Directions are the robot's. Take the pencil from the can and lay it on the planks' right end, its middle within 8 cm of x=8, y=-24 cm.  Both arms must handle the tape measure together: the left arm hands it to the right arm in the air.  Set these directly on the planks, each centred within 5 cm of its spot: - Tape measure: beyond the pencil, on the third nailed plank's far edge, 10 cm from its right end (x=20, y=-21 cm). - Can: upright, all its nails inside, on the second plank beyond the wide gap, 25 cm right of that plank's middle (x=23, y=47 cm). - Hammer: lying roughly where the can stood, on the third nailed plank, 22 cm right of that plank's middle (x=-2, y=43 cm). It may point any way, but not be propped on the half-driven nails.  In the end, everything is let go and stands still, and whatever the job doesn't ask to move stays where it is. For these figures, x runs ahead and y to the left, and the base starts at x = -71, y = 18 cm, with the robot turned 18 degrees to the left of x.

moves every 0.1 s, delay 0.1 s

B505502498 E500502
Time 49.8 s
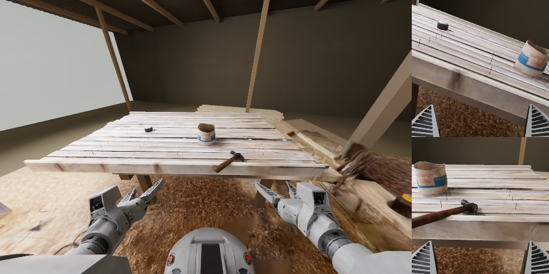C529 R571606336500537593600500500119e551563174 L440606334498537593594469514119e459562172 E500530

B509504492
B514505487
B517507486
B519509485
B520510485
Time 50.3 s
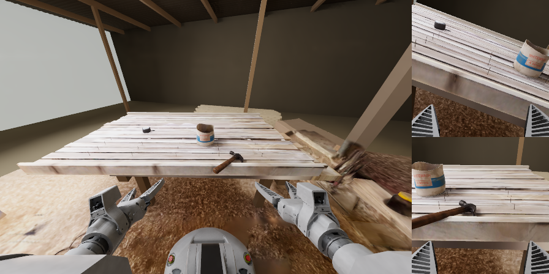C529 R571606336500537593600500500119e550563174 L440606335498537593594469514119e458562173 E500530

B520510484
B520510484
B520510484
B520510484
B520510484
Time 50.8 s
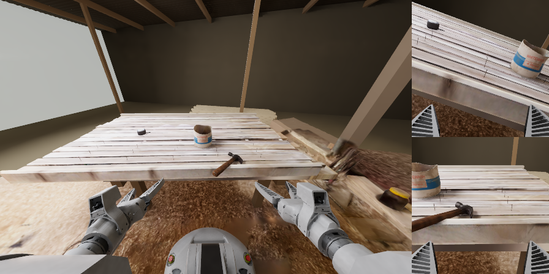C530 R571604335500537593600500500119e551561173 L440604334498537593594469514119e459560172 E500530

B520510484
B520510485
B520510485
B520510485
B520510484
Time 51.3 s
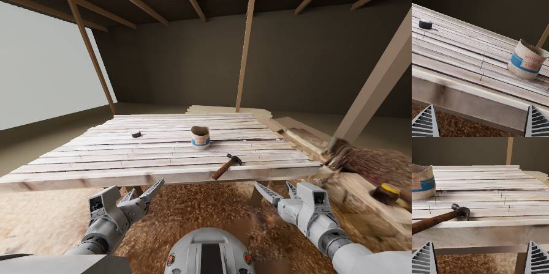C529 R571607336501537593600500499119e549565174 L440608337499537593594469513119e457564174 E500530

B520510484
B520510484
B520510484
B520510485
B520510485
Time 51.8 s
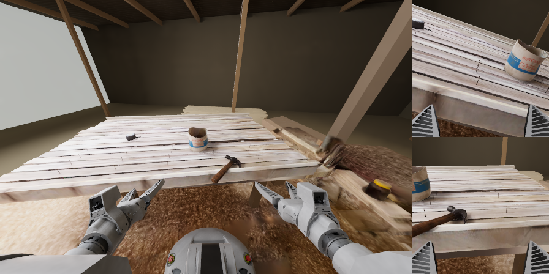C529 R571606336500537593600500500119e550563174 L440606335499537593594469514119e459562173 E500530

B519510485
B519510484
B519510484
B520510484
B520510484
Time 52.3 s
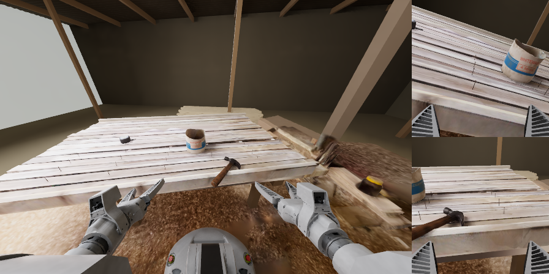C528 R570602334500537593600500500119e549559172 L439602333498537593594469514119e457558171 E500530

B520510484
B520510484
B520510485
B520510485
B520510485
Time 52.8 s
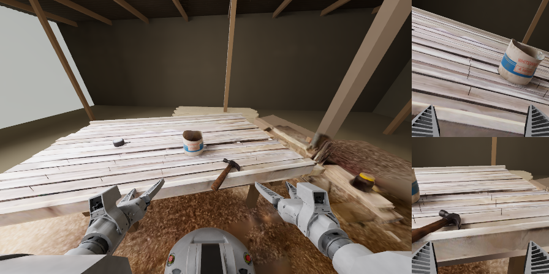C529 R568603340498537593600500502119e552560177 L438604336496537593594469516119e460559174 E500530

B519510484
B519510484
B519510484
B519510484
B520510485
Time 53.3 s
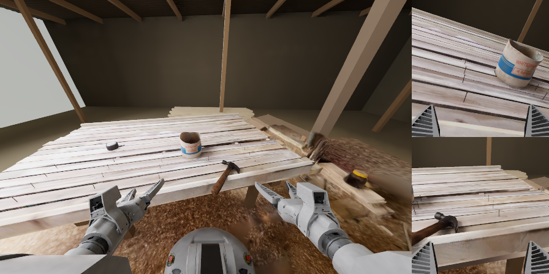C529 R571605334500537593600500500119e551562172 L440606333498537593594469514119e459561171 E500530

B520511485
B520511485
B520511484
B519510484
B519510484
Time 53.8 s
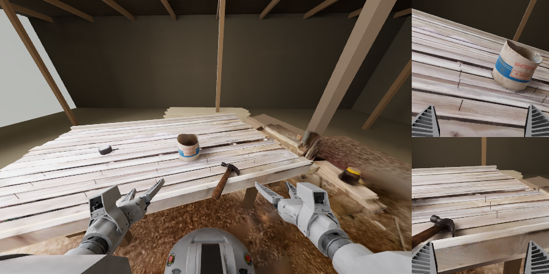C529 R570607336499537593600500501119e552564174 L439607334497537593594469515119e460563172 E500530

B519510484
B519510485
B519510485
B520510485
B520510484
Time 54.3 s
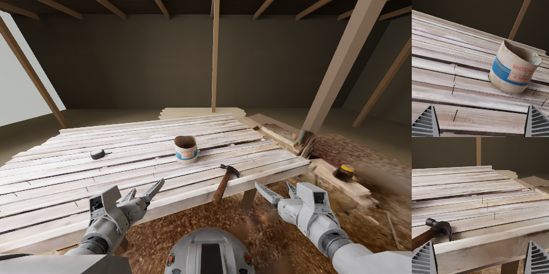C529 R571605336501537593600500500119e550562174 L440605336499537593594469514119e458561173 E500530

B520510484
B519511484
B519511484
B519511485
B519510484
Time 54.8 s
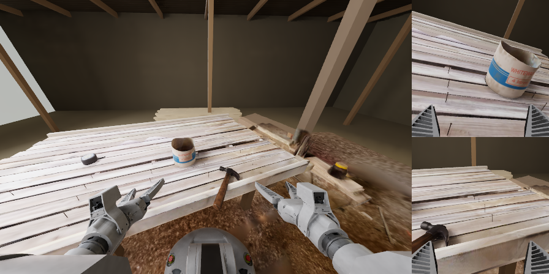C529 R569605335501537593600500500119e548562173 L439605334499537593594469514119e457561172 E500530

B519510484
B519510485
B519510484
B519510485
B519510484
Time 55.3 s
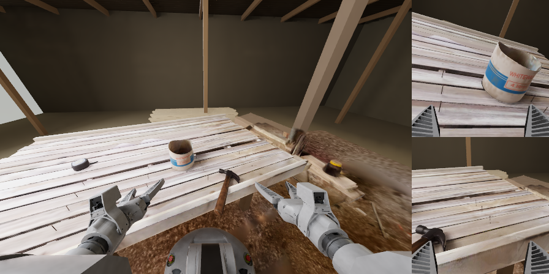C529 R573609339500537593600500500119e553566177 L443609338498537593594469514119e461565176 E500530

B519510484
B520510484
B515508489
B511506494
B506504497
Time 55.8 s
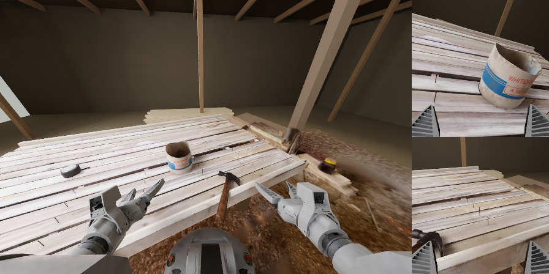C529 R568604337501537593600500499119e547561175 L437605337499537593594469513119e455561174 E500530

hold
hold
hold
hold
R498497501499497499460 L496501499
R497493501499493497460 L491502497
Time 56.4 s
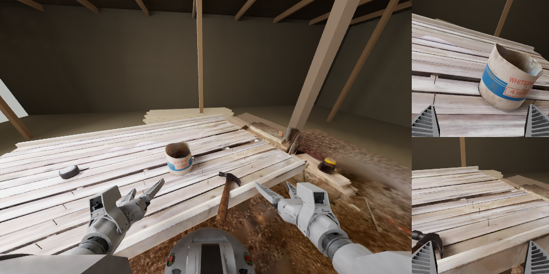C529 R567602336500538593600499500109e547560174 L436603335499537593594469514119e454558173 E500530

R494484502499486495461 L483504495e482495496
R491478502498482493486 L477506493500499499500e476493494
R488474504499479492493 L468508492499498500500
R486473505499478492500 L460510491
R483471508499476491500e574540547 L456509494499497500500e475500500
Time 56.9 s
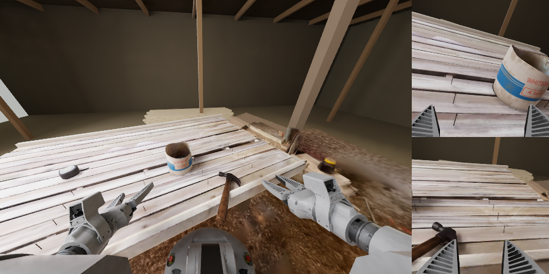C529 R564594335478542588595489528059e563570181 L423605332497537593594469516119e447556171 E500530

R479468510499474490500e589533562 L453509496498496500500e467500501
R475469512499474491500 L452508500497497502500
R473470514498475492500 L453508503497496502500
R471473517497477492500 L453506507497495501500
R469474519497480492500e567471592 L452505509496495501500e468516515
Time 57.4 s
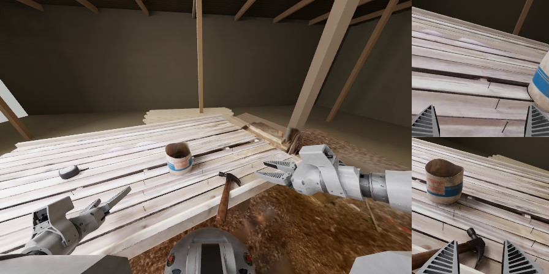C529 R551581339449551569572482567059e601580214 L398610330489541591593471524119e435559174 E500530

R465479520495484493500e553460589 L453505512495495502500e465517518
R466483523494488494500 L453504514495495502500
R471486523495493494500 L454503516495495502500
R476486524496496495500 L453502518495494502500
R481487522497499496500e519440537 L453500520495494502500
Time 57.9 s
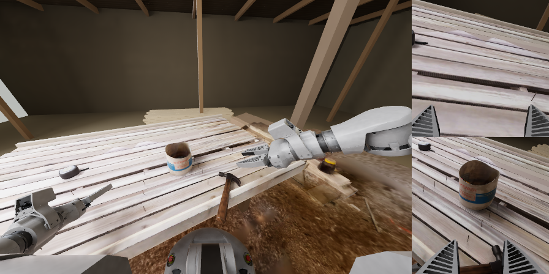C529 R532576345438563547552489585059e623563253 L373612335478549585590477536119e420568184 E500530

R485487522498501497500e518433521 L453499520495494502500
R487495516498501497500 L453499521494494502500
R491494515499501497500 L454498522494494502500
R490495513499501498500 L454496524494495502500
R490487516501501498500 L453496525494494502500
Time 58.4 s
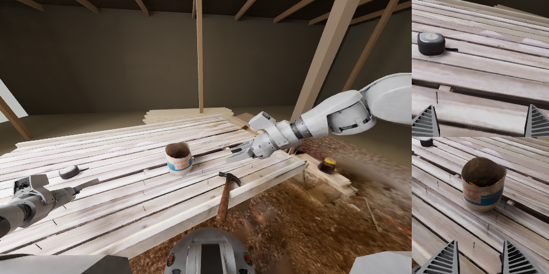C529 R523577351440569540552496585059e628540266 L349614344468557576586484549119e403574202 E500530

R484481519501501499500e483514556 L453495525494494502500
R478481520499502498500e475519567 L455495526494494501500e463481542
R470482520498502499500e470509567 L455495526494494501500e462472542
R471481521499502499500 L452493525493494501500
R471488521497504499500 L455492525494494500500
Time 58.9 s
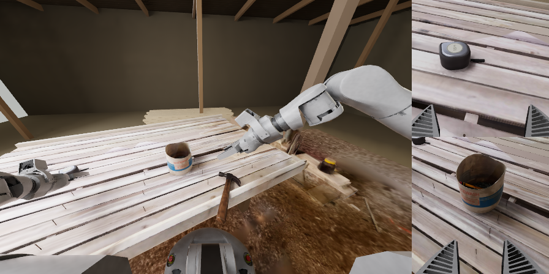C529 R514577357443573537556502583059e620543288 L326616355459565564580492560119e387567223 E500530

R469493520495505499500 L458490524495494501500
R462495525493509499500e470477541 L463491522495495500500e480465540
R456497529491512500500e466472541 L463490521495495500500e482460539
R448494537491517500500 L464488518496495501500
R441499538488520500500 L470486517498495500500
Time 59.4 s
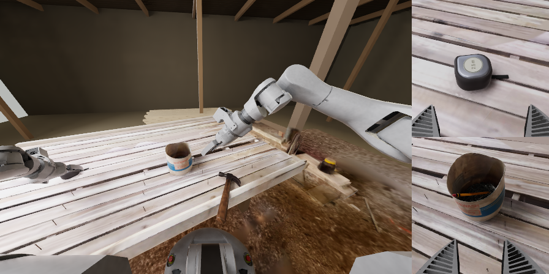C529 R499581365449580532567513574059e607538307 L310617364455572553575498566119e377554243 E500530

R440504534488520499500 L477487515499496500500
R443506531489519499500e439476529 L481487513
R452505523491516500500e449473520 L487490509501499500500
R461498523494514500500 L490492505e499488509
R473498516496509500500 L495494503
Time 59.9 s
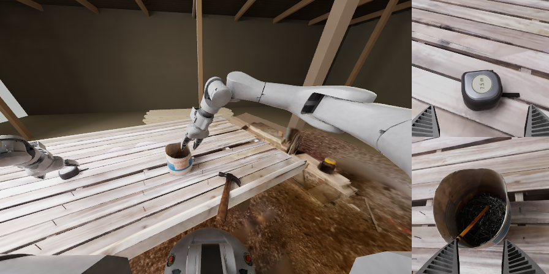C529 R471586381462588529588525540059e578528324 L299615369453574548571500570119e375545255 E500530

R482500510497506499500 L498495502
R492500504499503499500e490486502 L500498502
R497497503e499488501 L501498502
R499494502 L501498501
R499496501 L501498501
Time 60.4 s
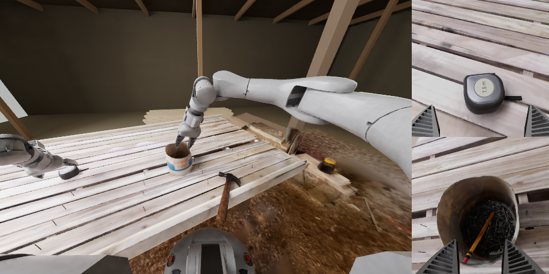C529 R465587384465589528591526532059e569523326 L298614370452574548571501570119e375543256 E500530

R500498500 L501498501
L501499501
L501498501
R500498501 L501498501
R500498501 L501499501
L501499501
L501498501
L501498501
L501499501
hold
L501498501
R499504502498503501465 L499502504500499500500
R498507503497506501465 L498506506
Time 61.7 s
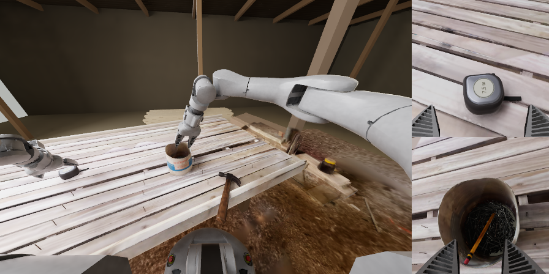C529 R465586385465589528591526531050e568523326 L299614370452574548571500570119e375543256 E500530

R496516508495514502483e495498501 L494511510501498500500
R495523510493520503500e491500501 L491516514501497501500
R491522517493524504500 L489516515
R490527517491526504500 L489512516
R489540513490523503500 L489508513
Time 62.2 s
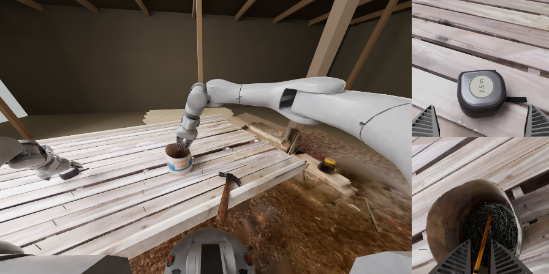C529 R462595390468590529594533499022e564525326 L296624374451574546569501572119e376544264 E500530

R488545511491520503500 L490504512
R489543507492515503500 L492502509
R490537505494511502500 L494501508
R492527503496508501500 L496501505
R493521501497505501500e485521494 L496500504
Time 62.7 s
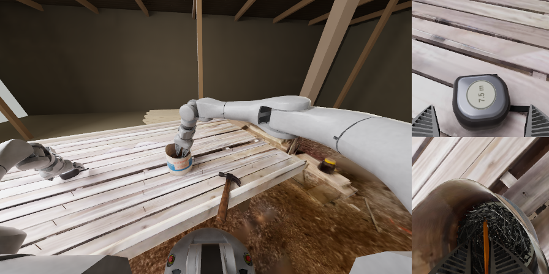C529 R457612396472592526588536469022e552535325 L292628378451574546569501572119e378543271 E500530

R496515500497503501500e490517495 L497500503
R498514496497503501500 L498499503
R499507497 L498498502
R499504498 L498498501
R500502499 L499498501
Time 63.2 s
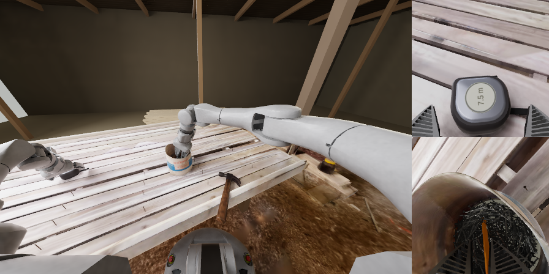C529 R456617397472593525586536463022e548540323 L292628379451574547569500572119e378543272 E500530

R500502499 L499498500
R500502499 L499498500
R499502499 L499499500
L498498500
L498498500
L499498500
L499498500
L499499500
L498499500
L498499500
L499498500
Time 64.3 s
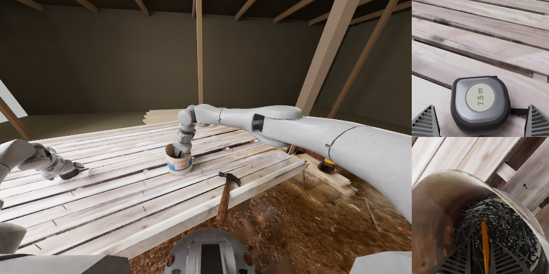C529 R456618396472593525586536463022e548540323 L292628379451574547569500572119e378543272 E500530

L499498501
L499498500
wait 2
R501500500500500500477 L499498500500500500460
R501500500500500500477 L499498500500500500460
R501500500500500500493 L499499500500500500460
R501501500500500499494 L500500500500500500460
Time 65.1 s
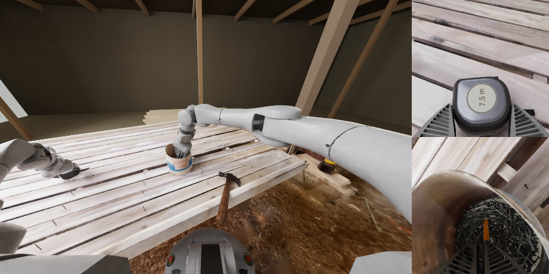C529 R455617397471593525585536463006e548540323 L291628379451573547569500572075e378543272 E500530

R501501500500500499494 L500500500500500500460
L500500500500500500460
R502501499
R502501499
hold
R502501500
R502501500
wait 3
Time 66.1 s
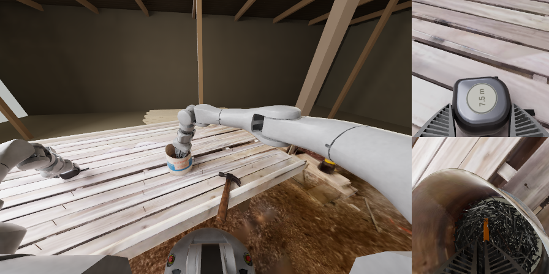C529 R455617396472593525586536463006e547539323 L291628379451573547569500572075e378543272 E500530

hold
R501493504 L500493500
R501485507 L501486499
R498471508501497500494 L504471499
R496461509502494500494 L508461499500501501490
R496461506505488498494 L517460504499504502490
R495465500507484497494 L526465509498506503490
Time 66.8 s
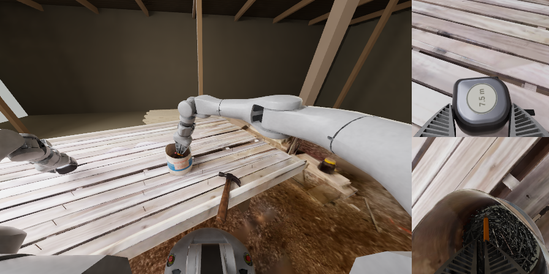C529 R456608399472593525588535468006e546532324 L294616379451573547570501572075e377541269 E500530

R494463495508478496494 L538476518498509503490
R494459494510474495494 L547485524497511504490
R494456494511473494494 L554493528497513505490
R494455493511472494494 L558495532498514505490
R494457493511474494494e491477498 L558497532498513505490
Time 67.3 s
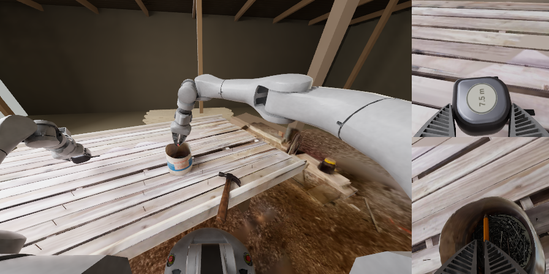C529 R455590397471592528596527511006e546521325 L315606389454571552581510558075e377542267 E500530

R495459492511475494494 L558496532498513505490
R501469495509479496494 L559492534498514505490
R509477499508483497494 L557491533499513506490e503494516
R523491507507488498494 L553488533499513506490e504492518
R534500512507491499494 L553485534500513506490
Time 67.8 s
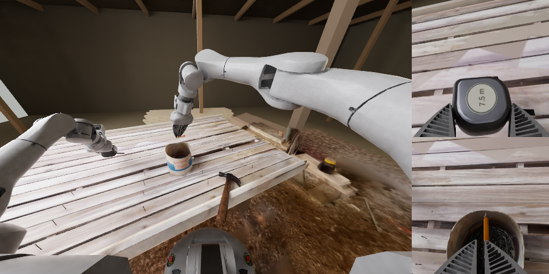C529 R458576397469589533587513548006e548513325 L344607404460571559591521537075e379544274 E500530

R547511518506495501494e557503504 L553485535500513506490
R554519521506497502494e561512500 L556489534500513506490
R561523525506499501494 L556487534500513506490
R559524523506499501494 L558488535500513506490e511490528
R559524523506498501494 L557487534501513506490e512487528
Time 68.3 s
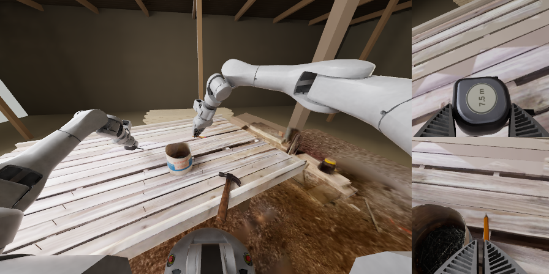C529 R484583408467585542583504556006e573516325 L372605419467568565594532514075e384544286 E500530

R558524523506498501494 L556481535502513505490
R560524523506499501494e541527483 L557483533501514506490
R560526522506499500494e537528482 L559487529500514506490
R561529520506499499494 L560487526501515506490
R560527520507499499494 L561487524501516505490e513483520
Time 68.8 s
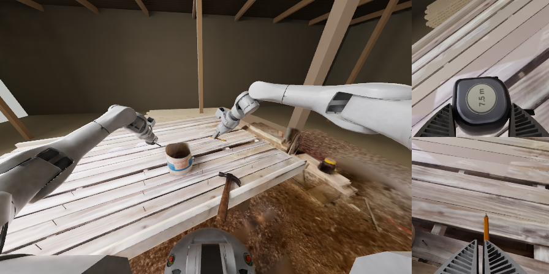C529 R515595422467578553581495559006e595527317 L401602433476566571590543490075e391539299 E500530

R561524519508498499494 L563487520501517505490e511481518
R562522518508497498494 L560481520503518505490
R564520515509496496494 L562483516503519505490
R565519513510496495494e525520471 L564487512502519505490
R566517509511495495494e524521469 L565487508502520505490
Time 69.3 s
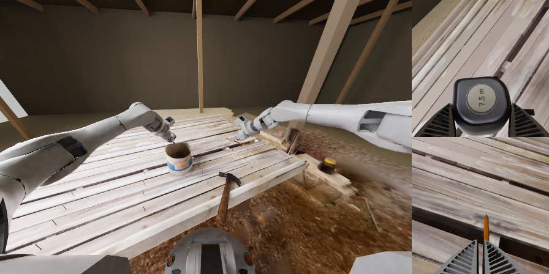C529 R547605433469570564576479561006e610534305 L433601440493565576578551463075e397533307 E500530

R567520504510495494494 L566486505502521504490
R570518501511494491494 L565486501502521504490
R570512500513493490494 L564487498502522504490
R570509494514492489494 L564488493502523503490
R571507490514492487494 L564488491502523503490
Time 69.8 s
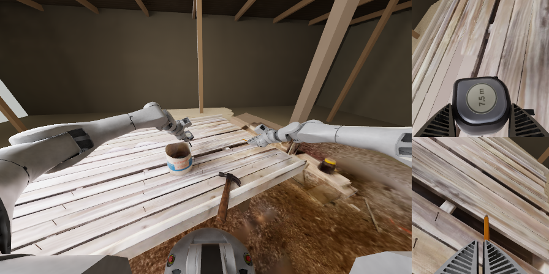C529 R581611436471559575562452562006e620541289 L465600439517565574554557438075e402527312 E500530

R565505486513492486494e511514471 L563489487502523503490
R559503484512492486494e508513475 L563489485503523502490e507499505
R547520481508494489494 L563490484503524502490e509501506
R538525485507496491494 L563497480501524503490
R521531491504497494494 L561497481501523503490
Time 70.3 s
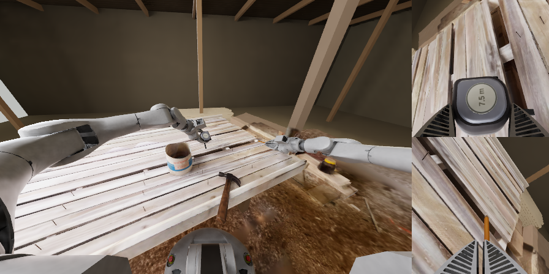C529 R611613430473548583540427555006e624547278 L497598430542565563521560423075e406524315 E500530

R510535494502499497494 L561491484503523502490
R501531497 L555493485503521502490
R499527497 L550493486502519502490e522504511
R498519499 L540494490502515501490e520505509
R498515499 L534500489501512500490
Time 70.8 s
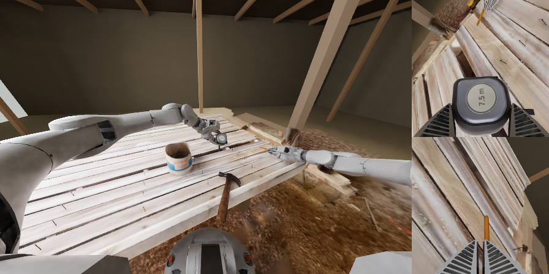C529 R615626428474546585536423553006e621553280 L524596422559566546490563423075e415523320 E500530

R498511500 L522501492501508501490
R499509500 L516498496501506501490
R499505500 L508497499501503500490
R499503499 L503497501
L500498501
